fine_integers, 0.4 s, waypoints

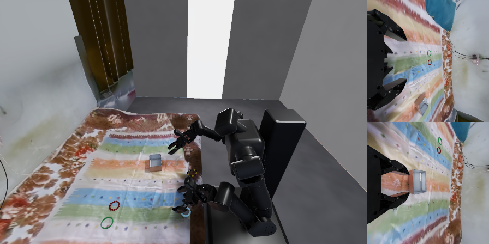R 476 -289 156, 76 14 -64, 20 -98 2, 31. L 382 230 244, 83 -11 -55, -13 -99 0, 82. Camera 283 825 1173, 5 -84 -54, -100 -6 0
47577,-28939,15587,-27674,-2858,-13031,3100,38224,23048,24445,27087,-1826,14602,8240

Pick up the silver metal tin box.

56192,-33573,10705,-29022,-3471,-9445,3024,38224,23048,24445,27087,-1826,14602,8240
